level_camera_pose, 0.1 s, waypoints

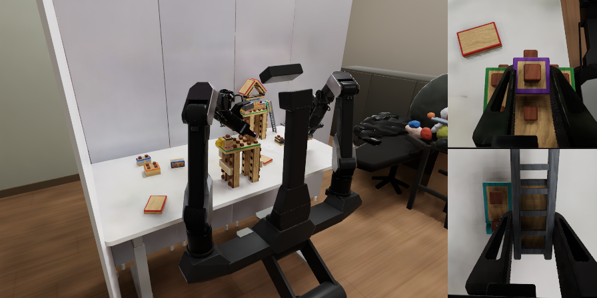R 438 531 1353, -18 92 34, 88 0 47, 31. L 111 406 1056, 72 60 36, 44 1 -90, 31. Camera 613, 0 41 91, 100 0 0
R610633588482592534588500547031 L528602514572560536544501410031

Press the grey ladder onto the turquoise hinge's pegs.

R607634586482592534588500548000 L528602514571561535544501410000
